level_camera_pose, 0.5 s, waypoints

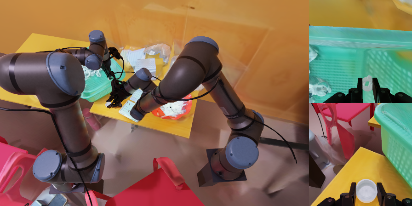R -280 946 565, -74 64 -18, -23 0 97, 37. L -291 907 740, 1 100 0, 66 0 -75, 19. Camera 964, -1 86 52, 100 1 0
R430736391426564482477500597037 L427727435501600500566500425019

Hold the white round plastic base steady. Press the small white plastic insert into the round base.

R430736391426564482477500597000 L422704410508600502595493470000
